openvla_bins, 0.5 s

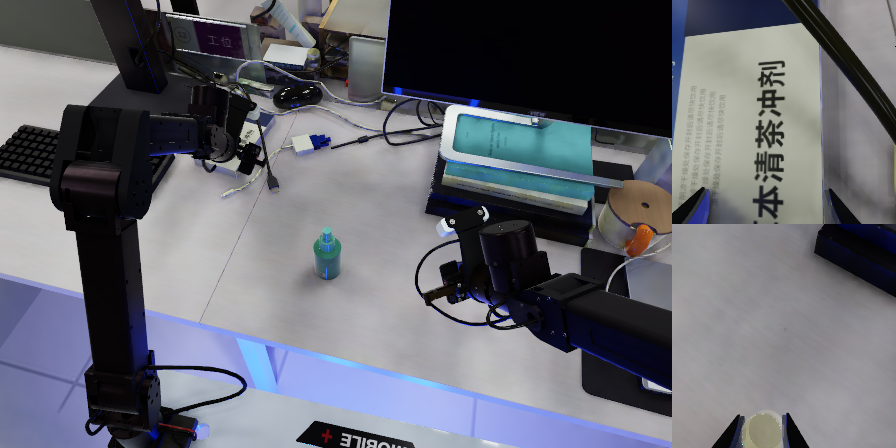R 186 73 764, -25 -9 96, 93 -30 22, 20. L -210 -148 991, 7 -3 100, 92 40 -5, 56. Camera 725, 0 -60 -80

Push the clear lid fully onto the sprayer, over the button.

127 125 124 128 128 128 0 128 128 128 128 128 128 162
